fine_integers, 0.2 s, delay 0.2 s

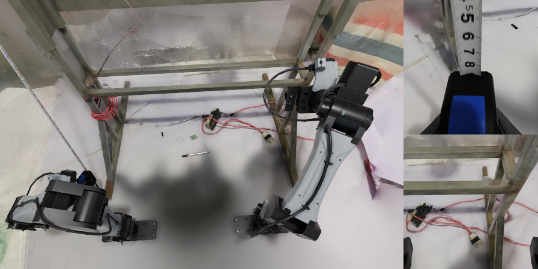R 285 -339 439, 82 0 -57, 0 -100 0, 98. L 162 399 146, 83 -28 -48, -27 -96 9, 33. Camera -138 -32 927, 52 -1 -85, -4 -100 -2
28529,-33864,43928,27856,10,14492,9820,16163,39853,14579,25130,-2854,14693,3328

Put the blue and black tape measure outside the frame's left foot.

28518,-33858,43912,27857,3,14495,9820,13430,45215,13952,26991,-1029,12538,0
